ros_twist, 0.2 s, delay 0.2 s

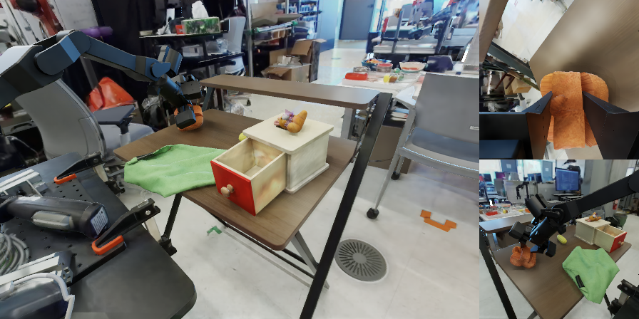R 622 266 63, 63 30 -72, -35 -71 -60, 35. Camera 211 -459 341, 55 65 -52, 73 -68 -8

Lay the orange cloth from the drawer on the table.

twist: {linear: {x: -0.065, y: -0.038, z: 0.097}, angular: {x: 0.00, y: 0.03, z: 0.01}}
gripper: {position: 0.049}
